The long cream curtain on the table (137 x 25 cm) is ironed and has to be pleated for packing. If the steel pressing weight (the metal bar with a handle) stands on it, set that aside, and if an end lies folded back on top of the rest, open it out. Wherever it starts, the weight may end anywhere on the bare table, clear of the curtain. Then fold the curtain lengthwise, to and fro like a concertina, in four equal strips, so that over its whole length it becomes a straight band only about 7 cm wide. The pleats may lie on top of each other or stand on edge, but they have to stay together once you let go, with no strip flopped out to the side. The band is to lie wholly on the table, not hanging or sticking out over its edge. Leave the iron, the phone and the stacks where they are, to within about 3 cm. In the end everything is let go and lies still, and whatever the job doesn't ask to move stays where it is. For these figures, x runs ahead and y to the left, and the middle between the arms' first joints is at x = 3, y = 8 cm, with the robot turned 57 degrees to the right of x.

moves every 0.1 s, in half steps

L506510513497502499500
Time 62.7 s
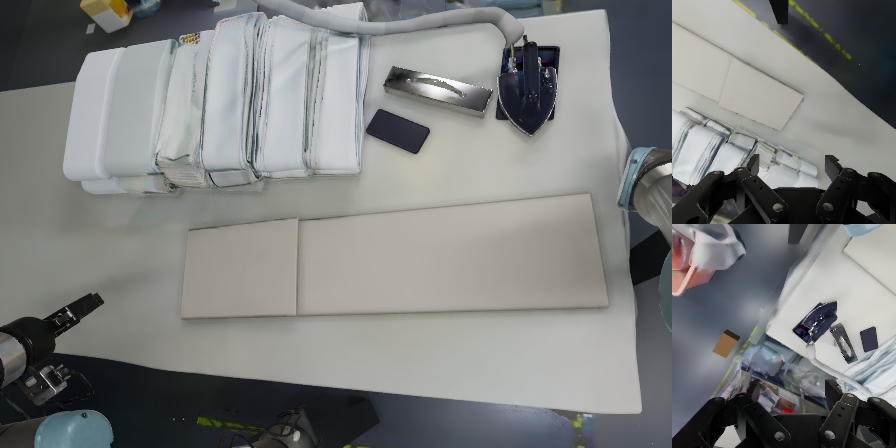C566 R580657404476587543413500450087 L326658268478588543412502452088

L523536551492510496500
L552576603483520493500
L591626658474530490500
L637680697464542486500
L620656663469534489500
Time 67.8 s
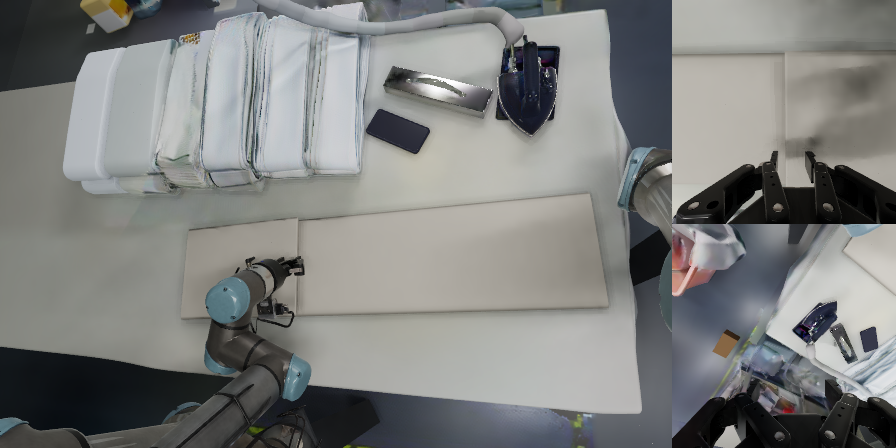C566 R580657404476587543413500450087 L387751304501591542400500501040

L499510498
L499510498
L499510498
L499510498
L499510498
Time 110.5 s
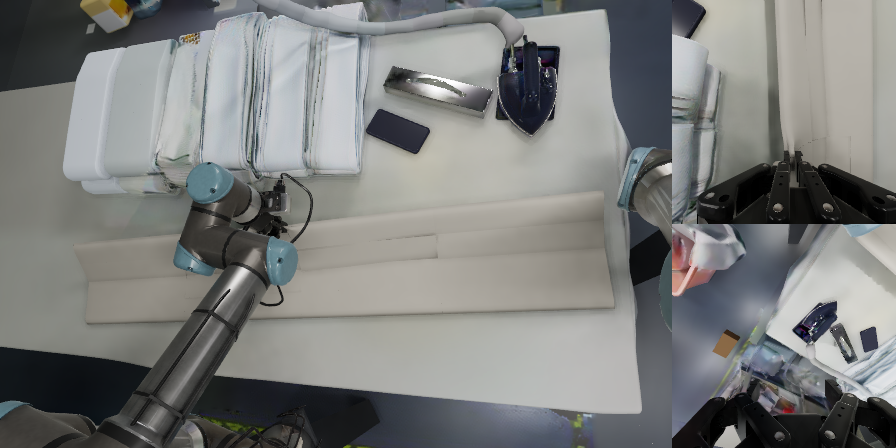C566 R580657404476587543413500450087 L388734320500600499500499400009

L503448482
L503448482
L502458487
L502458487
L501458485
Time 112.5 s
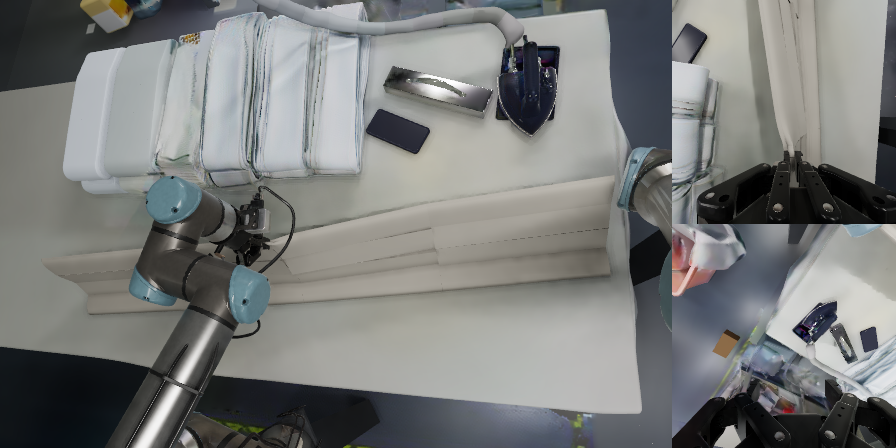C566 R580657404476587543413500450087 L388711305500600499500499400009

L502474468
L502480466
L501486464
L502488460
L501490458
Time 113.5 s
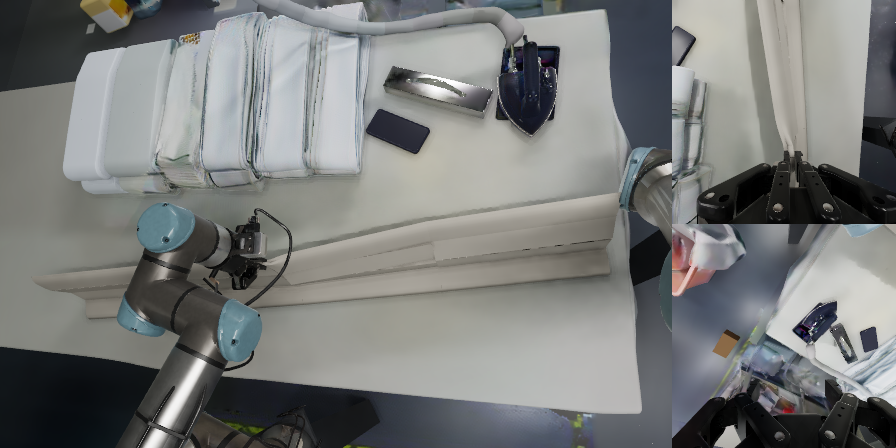C566 R580657404476587543413500450087 L388709293500600500500500400009

L502510455
L502512455
L500514456
L500514456
L502510466
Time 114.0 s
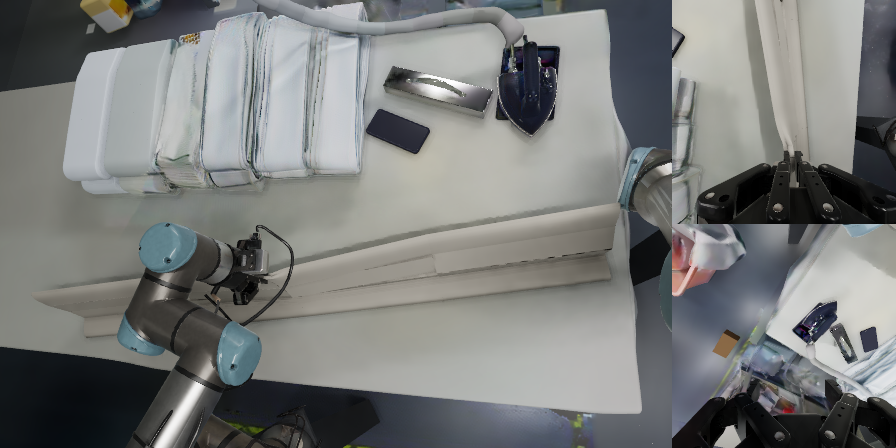C566 R580657404476587543413500450087 L388711286500600499500499400009

L502514468
L502518468
L502522466
L501526464
L502532474
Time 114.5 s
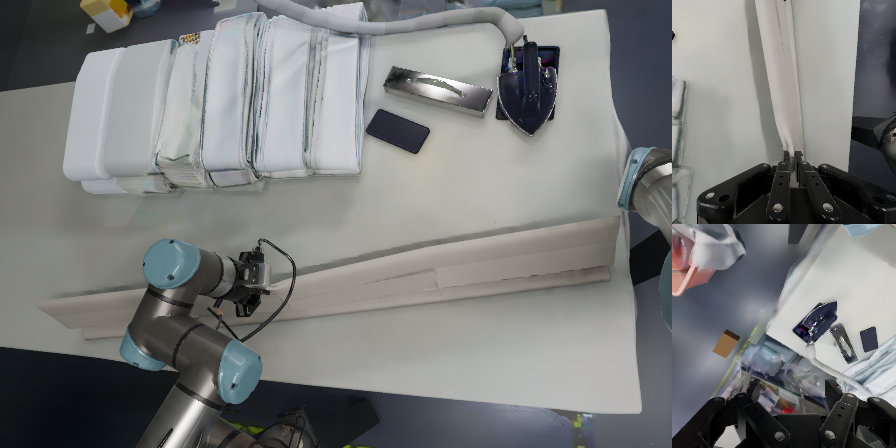C566 R580657404476587543413500450087 L388714281500600499500499400009

L501536483
L501540491
L501538496
L501536504
L502534508
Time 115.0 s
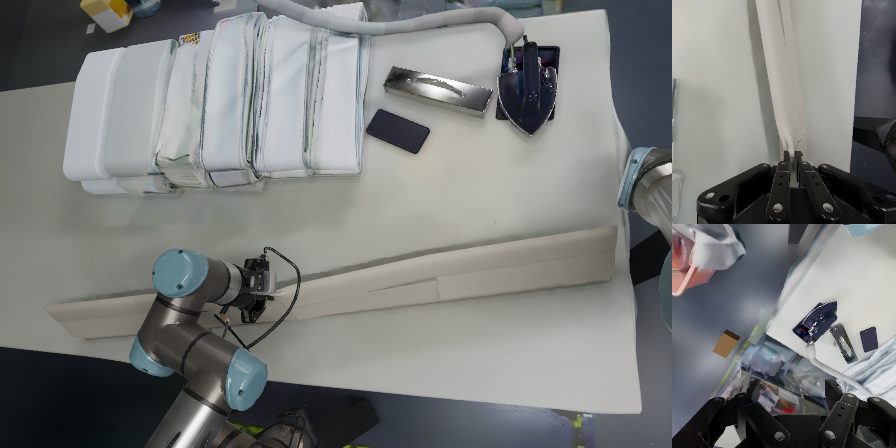C566 R580657404476587543413500450087 L388719279500600500500500400009

L502530512
L501526516
L501520516
L501516516
L501512516
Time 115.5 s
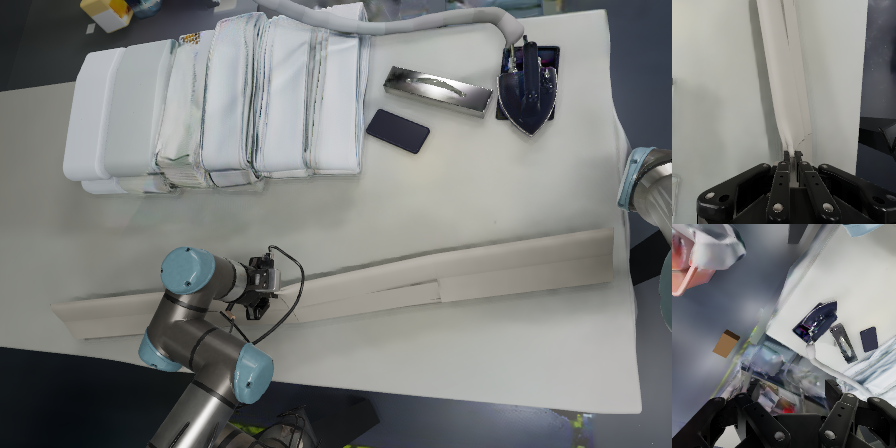C566 R580657404476587543413500450087 L388724280500600500500500400009

L501510516
L501510516
L501508516
L500508521
L502508525
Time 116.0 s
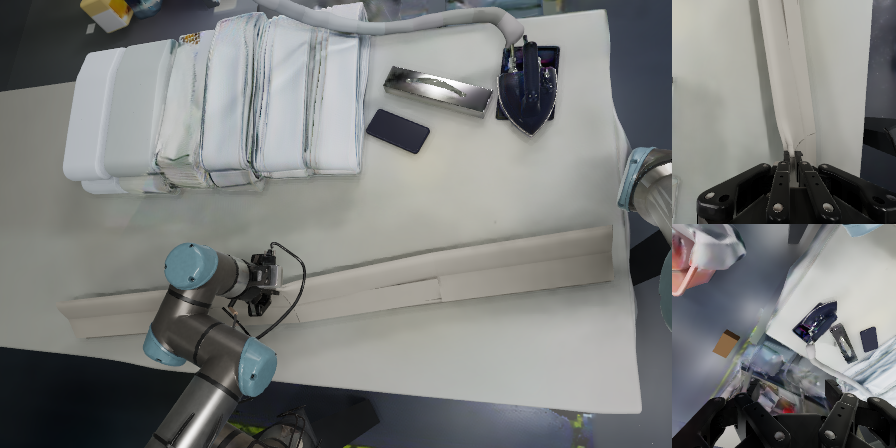C566 R580657404476587543413500450087 L388726282500600500500500400009

L502508533
L502510539
L502508539
L501512542
L501514544
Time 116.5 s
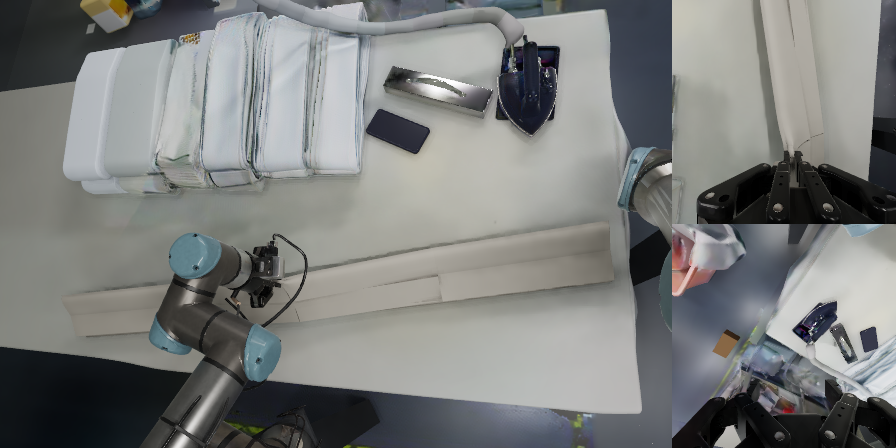C566 R580657404476587543413500450087 L388728287500600499500499400009

L502518546
L502520546
L502516537
L502522525
L502526512
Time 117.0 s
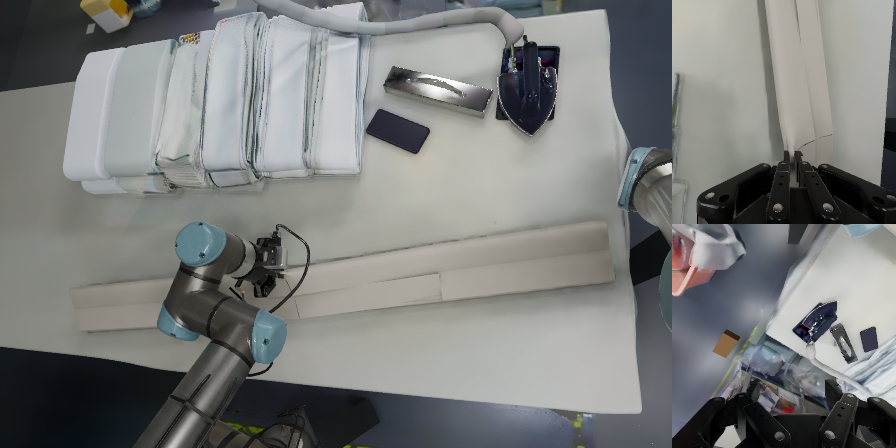C566 R580657404476587543413500450087 L388731292500600499500499400009

L501530504
L502528487
L500522475
L501518464
L502512460
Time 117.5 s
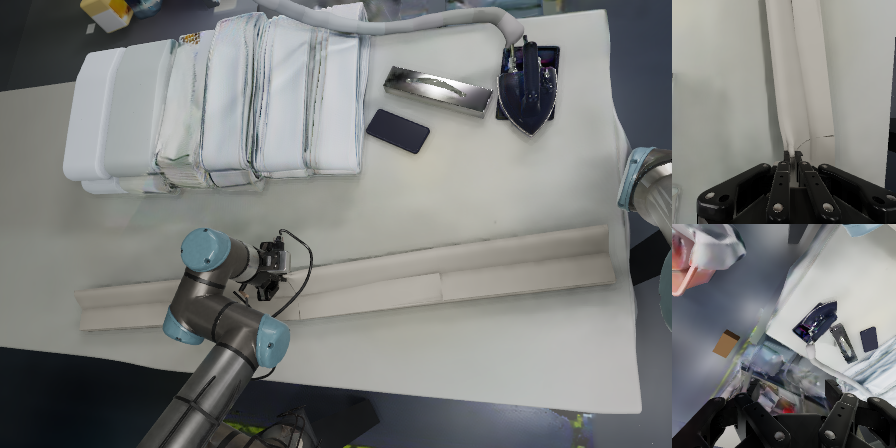C566 R580657404476587543413500450087 L388735291500600500500500400009

L502508466
L502510466
L501512464
L502516461
L502518460
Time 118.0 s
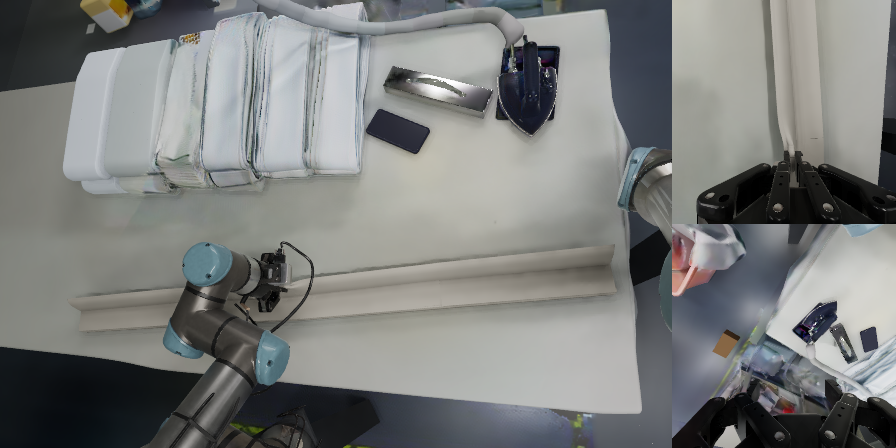C566 R580657404476587543413500450087 L388737285500600500500500400009

L503514470
L502514472
L502516474
L500516475
L500516475
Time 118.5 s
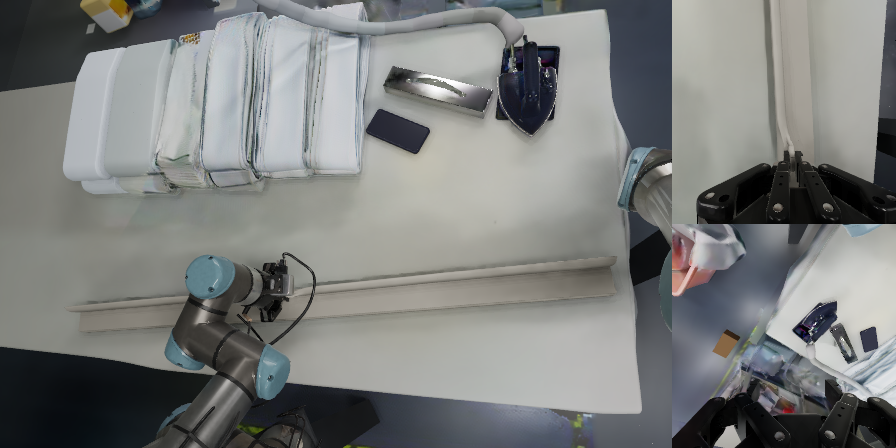C566 R580657404476587543413500450087 L388740280500600500500500400009

L501516477
L501514479
L502512480
L501514485
L502514487
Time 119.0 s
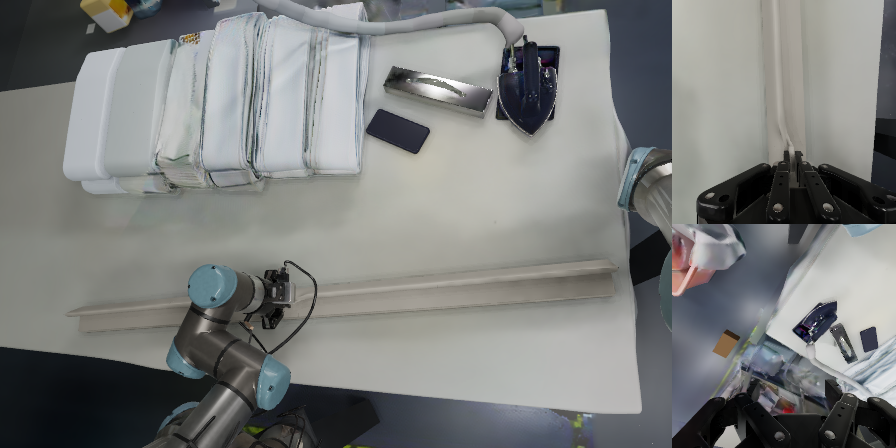C566 R580657404476587543413500450087 L388742277500600500500500400010

L501514491
L502512493
L502512493
L503510495
L501510496
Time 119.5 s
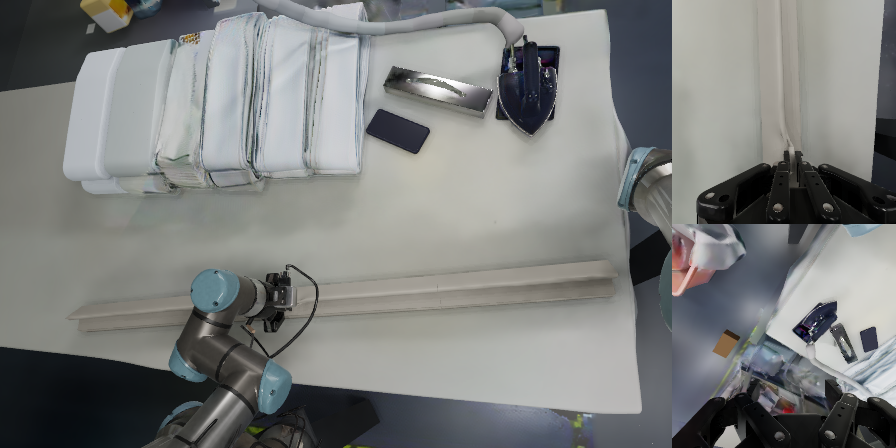C566 R580657404476587543413500450087 L388744275500600500500500400010

L501508496
L501508497
L501508496
L501508496
L501508496
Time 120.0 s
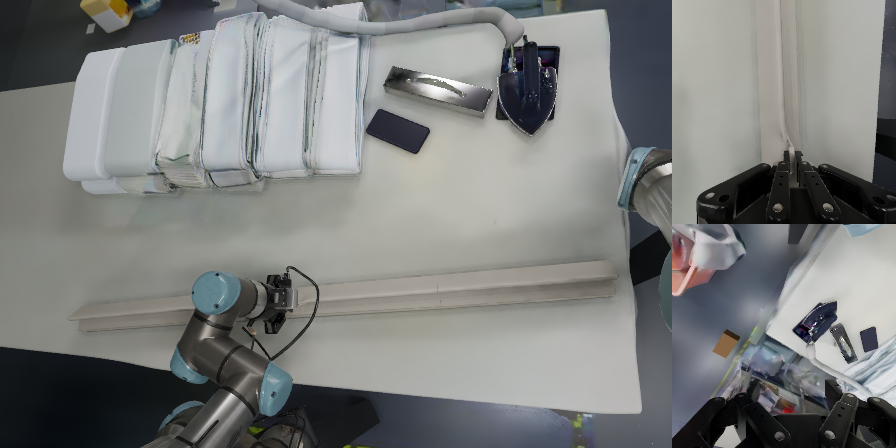C566 R580657404476587543413500450087 L388745275500600500500500400010

L501508496
L501508496
L501508496
L501510496
L500510494
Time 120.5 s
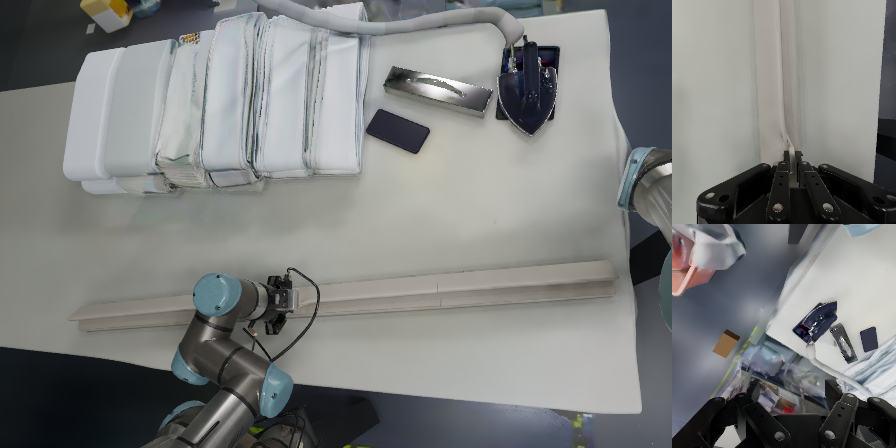C566 R580657404476587543413500450087 L388746274500600500500500400010

L500510494
L501508496
L501506496
L501504497
hold
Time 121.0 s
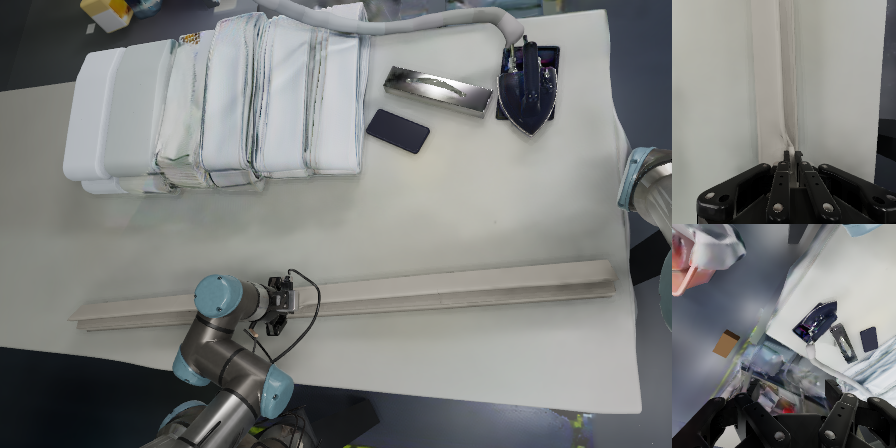C566 R580657404476587543413500450087 L388747274500600500500500400009

hold
hold
L501500497500500500531
L502500499500500500531
L501500497500500500531
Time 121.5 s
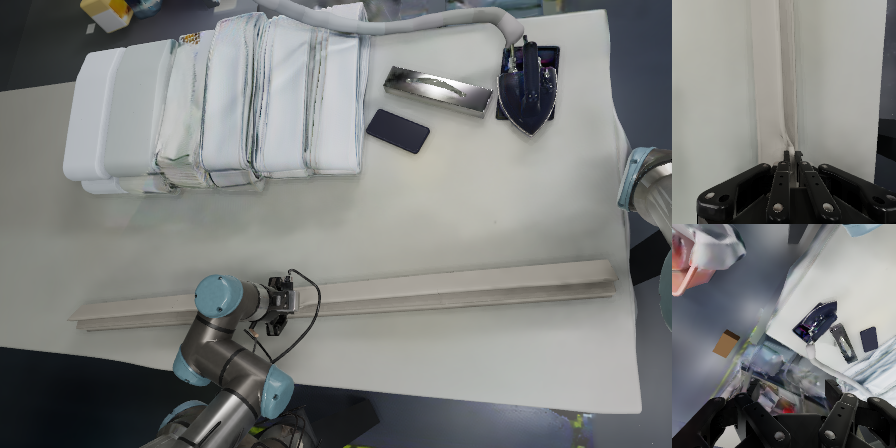C566 R580657404476587543413500450087 L388747274500600500500500400012

L502500499500500500531
L500500500500500500526
L501500502500500500511
hold
hold
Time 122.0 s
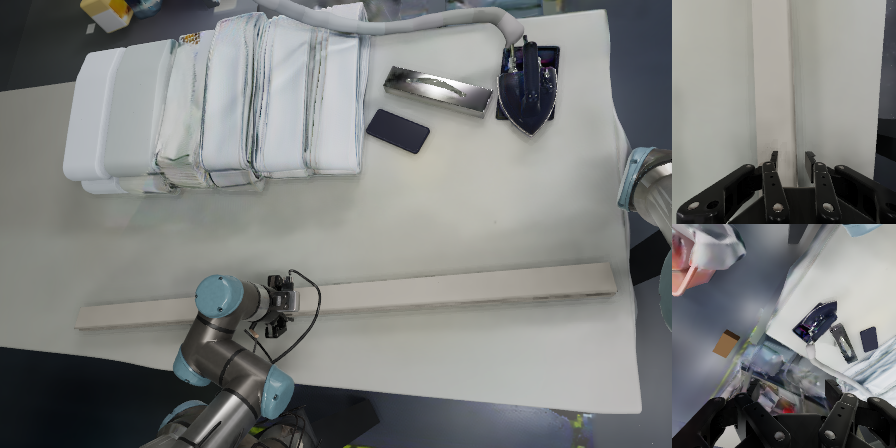C566 R580657404476587543413500450087 L388747273500600500500500400040

hold
hold
hold
hold
hold
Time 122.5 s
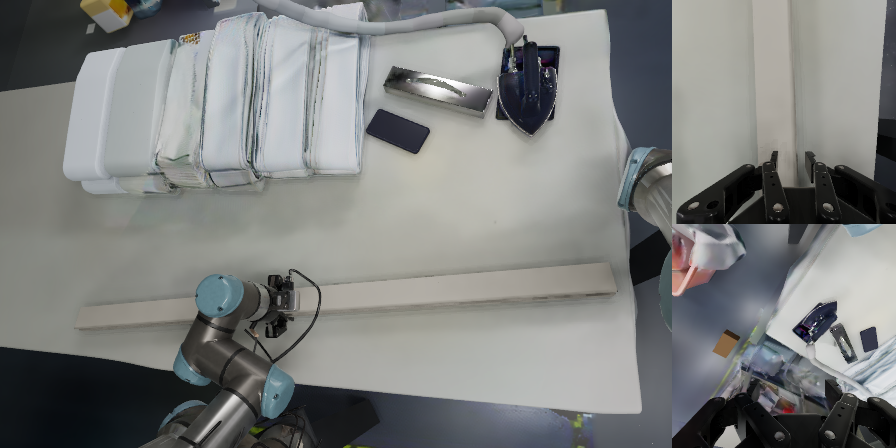C566 R580657404476587543413500450087 L388747274500600500500500400040

L500488500
L500476500
L499464498
L499456498
L499452498
